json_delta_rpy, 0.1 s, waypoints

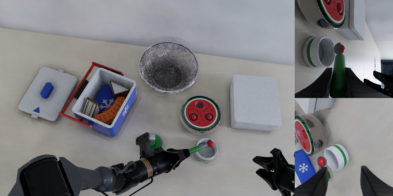R 277 -291 113, 46 57 -68, -56 -41 -72, 40. L 277 -66 113, 55 -74 -39, 3 -45 89, 16. Camera 8 -3 963, 45 7 -89, 16 -99 0

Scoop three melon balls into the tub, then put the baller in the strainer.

{"right": {"position": {"x": 0.1, "y": 0.0, "z": 0.5}, "rotation": {"roll": 0.3, "pitch": 0.1, "yaw": -0.3}}, "left": {"position": {"x": -3.5, "y": 1.4, "z": -2.0}, "rotation": {"roll": 0.6, "pitch": -1.0, "yaw": -0.5}, "grip": 0.01}}
